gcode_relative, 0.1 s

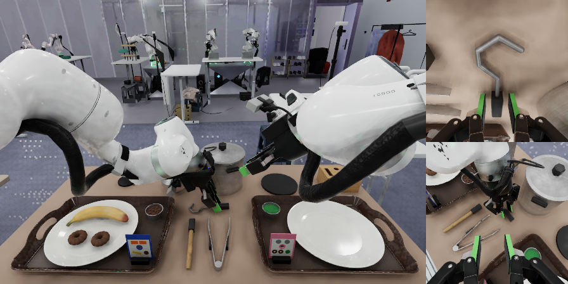R 395 -95 247, 39 59 -71, 83 -56 0, 38. L 518 -11 19, 0 -41 -91, 100 2 0, 37. Camera -102 -24 555, 90 3 -43, 3 -100 -2

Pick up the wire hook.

T1 G91 G1 X0.0 Y0.0 Z0.0 A0.0 B0.0 C0.0 S38.4
T2 G91 G1 X-0.2 Y-0.7 Z-1.1 A0.0 B0.0 C0.0 S33.0
